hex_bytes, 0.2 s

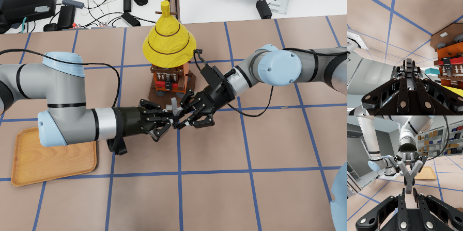R -18 603 259, -82 34 -45, -42 16 89, 27. L -30 567 260, 82 49 30, -42 16 89, 16. Camera 798, -5 91 42, 100 5 0

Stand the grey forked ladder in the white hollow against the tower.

7FF80376A800800800B0E81185381577A88A790FFA
